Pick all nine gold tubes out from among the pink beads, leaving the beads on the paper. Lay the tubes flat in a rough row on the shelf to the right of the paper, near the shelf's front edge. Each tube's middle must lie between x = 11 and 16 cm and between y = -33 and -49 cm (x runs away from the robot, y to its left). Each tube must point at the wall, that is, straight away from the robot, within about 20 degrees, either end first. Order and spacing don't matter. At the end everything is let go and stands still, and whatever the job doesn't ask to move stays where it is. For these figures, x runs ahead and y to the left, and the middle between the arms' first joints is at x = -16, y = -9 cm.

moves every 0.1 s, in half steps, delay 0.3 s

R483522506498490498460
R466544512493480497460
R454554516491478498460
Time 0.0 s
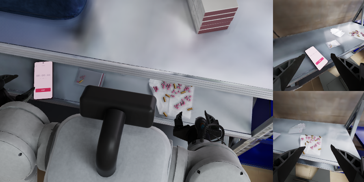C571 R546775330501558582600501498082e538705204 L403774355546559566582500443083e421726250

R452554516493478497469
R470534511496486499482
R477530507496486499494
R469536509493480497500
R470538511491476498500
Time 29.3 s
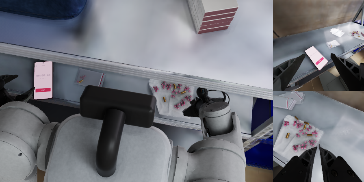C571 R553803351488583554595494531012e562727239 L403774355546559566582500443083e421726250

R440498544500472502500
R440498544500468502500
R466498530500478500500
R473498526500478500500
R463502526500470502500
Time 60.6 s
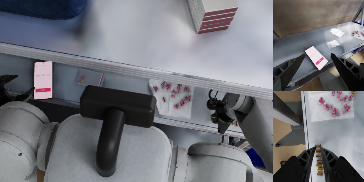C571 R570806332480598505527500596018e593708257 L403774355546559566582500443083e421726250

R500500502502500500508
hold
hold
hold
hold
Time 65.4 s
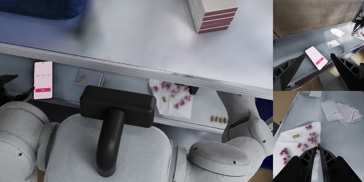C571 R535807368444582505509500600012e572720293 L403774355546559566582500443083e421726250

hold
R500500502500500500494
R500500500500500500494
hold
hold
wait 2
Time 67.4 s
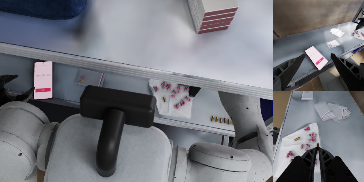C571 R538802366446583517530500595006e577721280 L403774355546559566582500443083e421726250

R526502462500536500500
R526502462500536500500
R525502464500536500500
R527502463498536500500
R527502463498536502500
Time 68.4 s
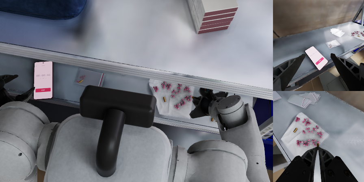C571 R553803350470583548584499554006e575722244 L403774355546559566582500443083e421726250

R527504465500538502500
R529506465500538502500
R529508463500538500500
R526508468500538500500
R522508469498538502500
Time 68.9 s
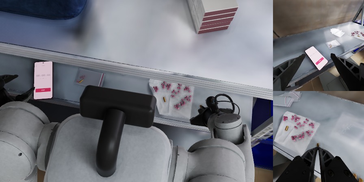C571 R560804341487583555597500522006e562723231 L403774355546559566582500443083e421726250

R518504478500538500500
R513502485500538500500
R507508492500520502500
R505512497
R505510497500500500514
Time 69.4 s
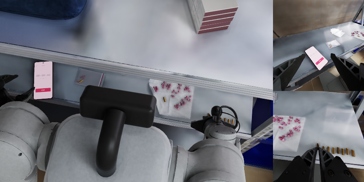C571 R566806334507583556599500488006e546724224 L403774355546559566582500443083e421726250

R502504502500500500506
R500500502
hold
hold
hold
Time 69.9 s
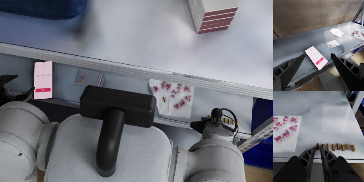C571 R566807333510583556598500482014e541725225 L403774355546559566582500443083e421726250

hold
R500478502
R500458502
R502468500
R502490498
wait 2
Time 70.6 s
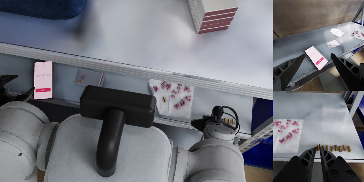C571 R567803334510582556598500482012e541724224 L403774355546559566582500443083e421726250

hold
R487502505498494500500
R472502510500488500500
R456500522502486500500
R446502524500486500500
R438502528500486500500
R435500530500488500500
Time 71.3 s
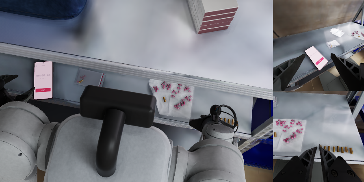C571 R563802335507583556599500487012e542724224 L403774355546559566582500443083e421726250

R433500531500490500500
R432500533500490500500
R431500531500488500500
R456498522502490502500
R463500518502490502500
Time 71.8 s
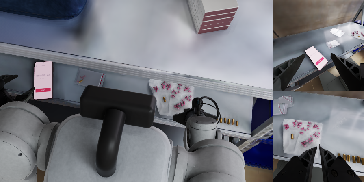C571 R547803341501583556600500498012e541727228 L403774355546559566582500443083e421726250

R457502520500488500500
R454500522500486500500
R459500519500484500500
R468502515500484500500
R474502514500486500500
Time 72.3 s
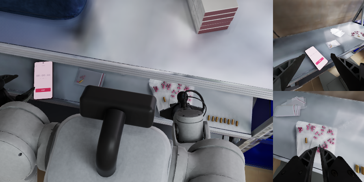C571 R535803347495583556600501508012e541729232 L403774355546559566582500443083e421726250

R478502513500486498500
R480502511502484498500
R485504507502490500500
R489506506
R489506506
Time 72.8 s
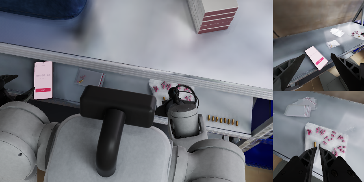C571 R528803350488583555598500522012e545731237 L403774355546559566582500443083e421726250

R491506506
R495508505
R499510504
R499510504
R498510502
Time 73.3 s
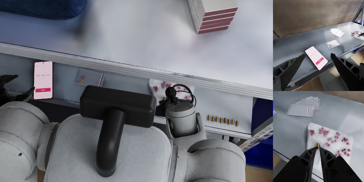C571 R525805351486583554597501524012e546731238 L403774355546559566582500443083e421726250

R498506502
hold
hold
hold
hold
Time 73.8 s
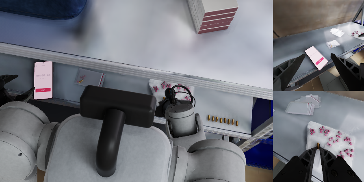C571 R525807351486583554597501524012e545731239 L403774355546559566582500443083e421726250

hold
hold
hold
R500500500500500500494
R500500500500500500494
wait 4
R500482500
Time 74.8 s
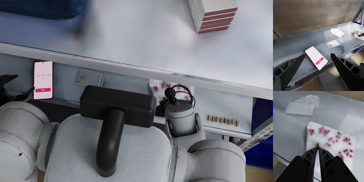C571 R525807351486583555597500524006e545732239 L403774355546559566582500443083e421726250

R500464500
R500472502
R502490500
hold
hold
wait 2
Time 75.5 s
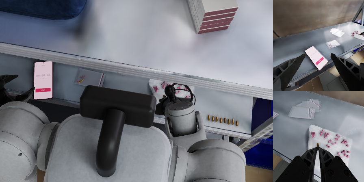C571 R525802351486582555597500525006e545731238 L403774355546559566582500443083e421726250

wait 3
R521500491500508500495
R541500483500514500495
R556502476500518500495
R563502472500522500506
R567502469500522500500
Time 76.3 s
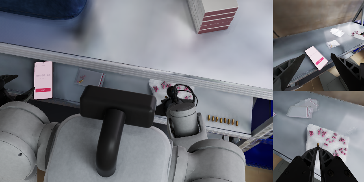C571 R528802350488583555598500521006e545731236 L403774355546559566582500443083e421726250

R567502469500522500500
R569504469500522498500
R565506470500522498500
R565508470500522500500
R562510472500520500500
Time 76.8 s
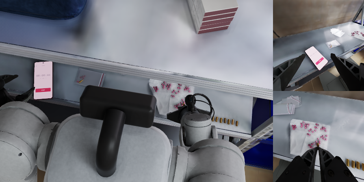C571 R544803342498583556600500503006e542727229 L403774355546559566582500443083e421726250

R552510476500516500500
R541510481500514500500
R535510482500512500500
R520508489500508500500
R509510496
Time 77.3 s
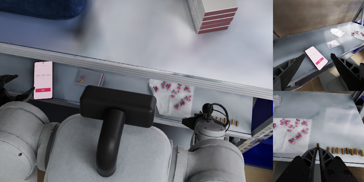C571 R559805336508583556599500486006e539725225 L403774355546559566582500443083e421726250

R502514500
R502510502500500500514
R500504502500500500507
hold
hold
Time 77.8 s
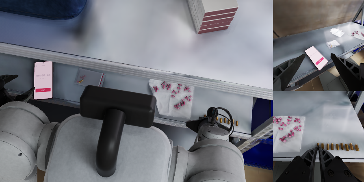C571 R563807334510583555598500482008e538725225 L403774355546559566582500443083e421726250

hold
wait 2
R500478502
R500458502
R500468502
R500490498
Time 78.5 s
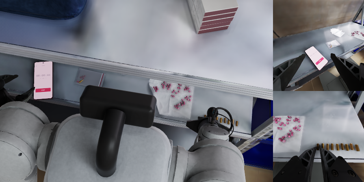C571 R563807334510583555598500482013e538725225 L403774355546559566582500443083e421726250

R499500496
hold
hold
hold
hold
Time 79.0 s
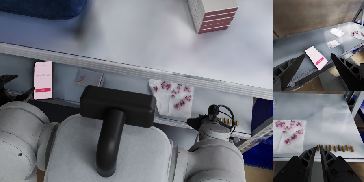C571 R563802334510583555598500482013e538724223 L403774355546559566582500443083e421726250

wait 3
R507496476502500500540
R513492454504500499540
R521474428505500497532
R524454415508500498513
R521456426506500499500
R515462448
R507478478
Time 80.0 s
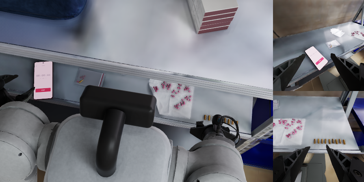C571 R566798324510580559598501482057e537718215 L403774355546559566582500443083e421726250

R503492493
hold
hold
hold
hold
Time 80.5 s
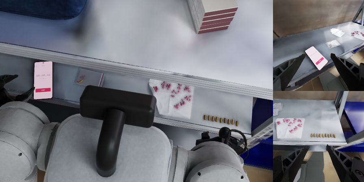C571 R568792316511579560598500482059e536708207 L403774355546559566582500443083e421726250

hold
hold
hold
hold
hold
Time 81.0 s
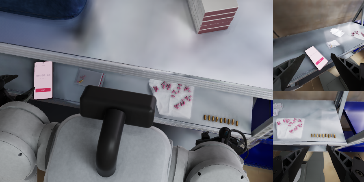C571 R568791316511579560598500482059e536708207 L403774355546559566582500443083e421726250

hold
hold
hold
hold
hold
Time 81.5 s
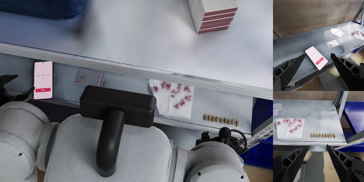C571 R568791316511579560598500482059e536708207 L403774355546559566582500443083e421726250

done
